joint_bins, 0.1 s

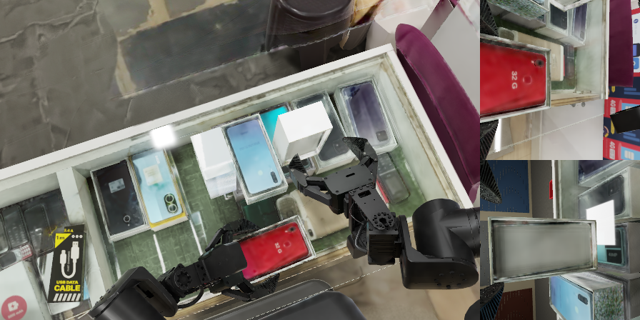R joints -51 -78 99 -143 110 12 66, 398 -220 155, 87 1 -49, -1 100 1, 95. L joints -13 44 -56 -128 13 35 -29, 237 -81 39, 4 -82 -57, -100 -4 -1, 94. Camera 164 21 1052, 26 -9 -96, -34 -94 0

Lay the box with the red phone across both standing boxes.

127 118 127 126 125 129 119 255 128 126 127 132 126 126 128 250
